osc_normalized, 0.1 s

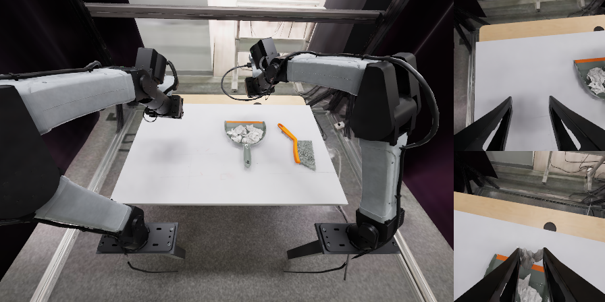R 516 -43 132, 64 16 -75, 24 -97 0, 36. L 376 250 144, 56 -5 -83, -9 -100 0, 57. Camera -83 65 553, 58 -1 -81, 0 -100 1

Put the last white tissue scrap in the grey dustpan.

[-0.086, 0.029, 0.004, -0.008, 0.010, 0.020, 0.47, 0.000, 0.000, 0.000, 0.000, 0.000, 0.000, -0.19]
